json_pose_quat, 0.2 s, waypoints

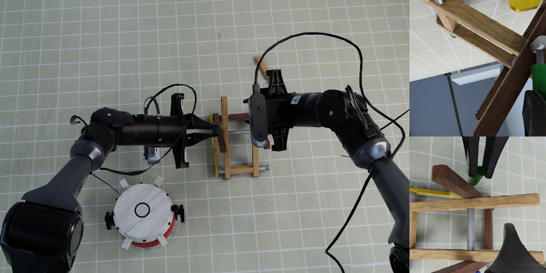R 400 -63 185, 36 54 -76, 89 5 45, 30. L 387 13 122, 15 -87 -47, 97 3 24, 10. Camera -5 42 1074, 37 -2 -93, -4 -100 0
{"right": {"position": [0.400, -0.063, 0.185], "rotation": [0.036, -0.599, -0.723, -0.342], "gripper": 0.030}, "left": {"position": [0.387, 0.013, 0.122], "rotation": [0.435, 0.638, 0.572, -0.275], "gripper": 0.010}}

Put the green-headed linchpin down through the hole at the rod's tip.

{"right": {"position": [0.399, -0.062, 0.185], "rotation": [0.036, -0.597, -0.725, -0.342]}, "left": {"position": [0.389, 0.013, 0.111], "rotation": [0.432, 0.644, 0.570, -0.272], "gripper": 0.000}}
